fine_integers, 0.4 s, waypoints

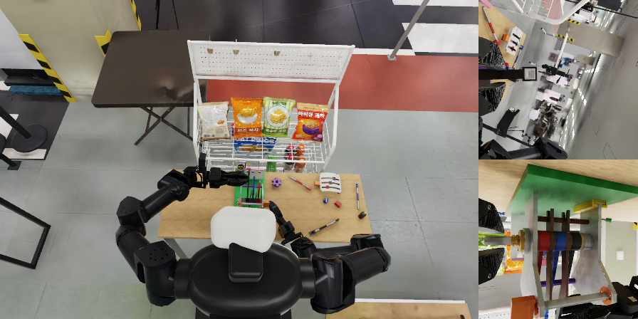R 389 -139 72, 90 44 0, -1 2 100, 19. L 451 -22 210, -5 -100 1, -95 5 32, 19. Camera -112 20 1347, 50 -1 -86, 0 -100 1
38913,-13934,7221,9394,15475,15240,1865,45136,-2249,20951,13051,-9923,9341,1915

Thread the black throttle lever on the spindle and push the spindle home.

38889,-13902,7215,9400,15477,15254,2410,45035,-2167,20847,13082,-9927,9299,2196
